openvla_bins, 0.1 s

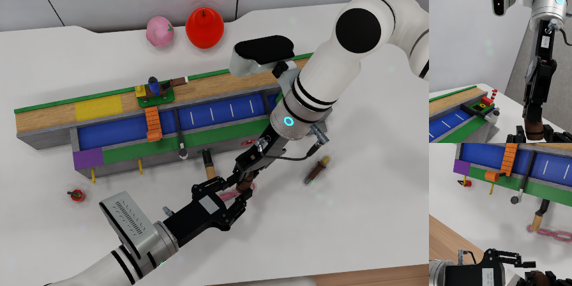R 52 51 722, -35 56 75, 76 -30 58, 22. L 38 75 736, 78 -49 39, 63 60 -50, 31. Camera 932, 0 -25 -97

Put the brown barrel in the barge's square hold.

129 126 125 128 127 128 0 123 131 125 128 128 128 152
